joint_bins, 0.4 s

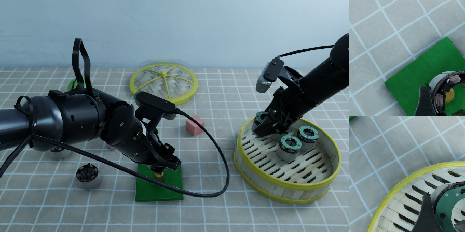R joints 2 114 -91 29 60 -68, 435 -178 113, 22 43 -88, 87 -49 -2, 45. L joints -35 104 -69 0 32 0, 366 51 83, 39 -27 -88, -56 -83 0, 45. Camera 11 20 514, 75 -1 -67, -1 -100 1

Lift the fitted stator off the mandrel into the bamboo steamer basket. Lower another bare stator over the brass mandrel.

128 128 136 131 121 123 99 128 130 132 128 122 128 98
